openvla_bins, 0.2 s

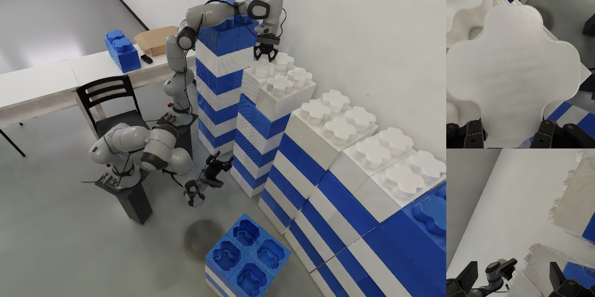R 19 35 1324, 57 -67 -47, 80 36 48, 88. L 233 -492 1404, -10 79 61, -98 -18 7, 54. Camera 1866, 5 -63 -77

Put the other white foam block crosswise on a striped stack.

128 128 128 128 128 128 255 128 134 135 128 130 129 42
